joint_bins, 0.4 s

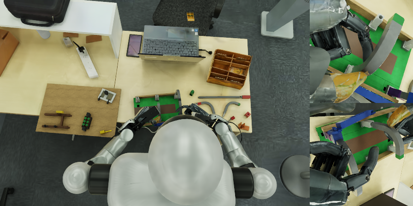R joints -15 -16 24 -91 16 29 -12, 302 -70 178, -27 89 -37, 91 37 21, 54, tips 24 100 130, 18 160 138, 2 107 74, -19 110 78, -39 109 74. L joints -13 9 -38 -90 -9 0 16, 328 31 126, -7 -88 -47, -93 -11 34, 12, tips 56 -118 110, 55 -137 127, 28 -105 67, 7 -114 72, -12 -119 68. Camera -21 46 1323, 33 1 -94, 3 -100 0

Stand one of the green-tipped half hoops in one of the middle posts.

128 128 128 128 128 128 128 165 128 128 128 128 129 128 128 128 128 128 128 128 128 128 128 127 126 127 135 127 129 123 0 128 128 128 128 128 128 128 128 128 128 128 128 128 128 128
